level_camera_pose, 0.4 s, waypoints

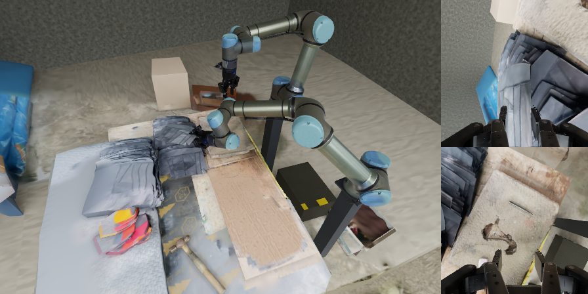R 45 776 1227, 0 100 0, 75 0 66, 48. L -152 928 1046, -67 42 61, 32 91 -28, 33. Camera 1057, 0 70 72, 100 0 0
R511694557500600500575500566048 L462732511433542561532591472033

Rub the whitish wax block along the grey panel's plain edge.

L463739511432543560532590472034
